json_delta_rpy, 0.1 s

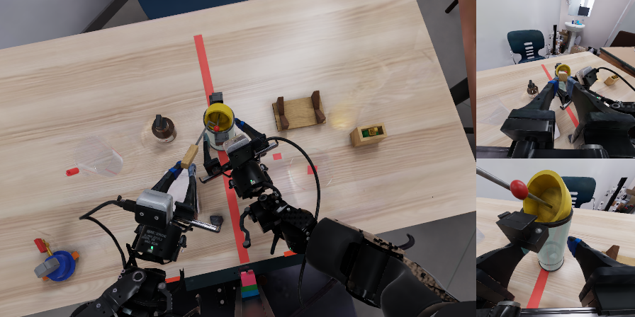R 364 0 77, 94 26 -21, 27 -96 0, 60. L 273 70 204, 87 -47 -15, -47 -88 7, 12. Camera 148 15 779, 21 -5 -98, -21 -98 1

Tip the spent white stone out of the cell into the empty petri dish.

{"right": {"grip": 0.21}, "left": {"position": {"x": -0.7, "y": -2.7, "z": 0.0}, "grip": 0.00}}
